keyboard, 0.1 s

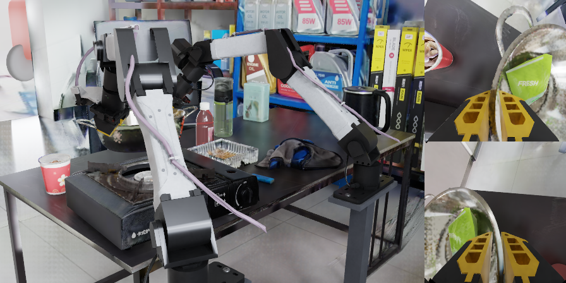R -163 312 1342, -67 75 2, 43 36 83, 13. L -259 307 1120, -24 89 39, 39 -28 88, 10. Camera 436, 0 29 96, 100 0 0

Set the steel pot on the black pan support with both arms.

R> r14 s6 x13 L> d1 r14 s6 x10
